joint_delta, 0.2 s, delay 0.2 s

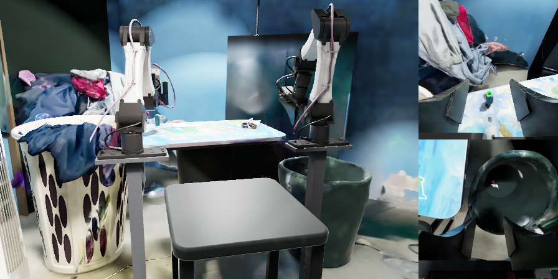R joints -13 80 45 -37 -9 -30, 249 -356 51, 33 9 -94, 32 -95 2, 51. L joints -11 115 38 83 -1 0, 483 217 130, 98 -18 10, -18 -98 0, 75. Camera -937 274 286, 95 -20 -24, -21 -98 0

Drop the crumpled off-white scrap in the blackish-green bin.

R509473506477490525501 L500500500500500500501
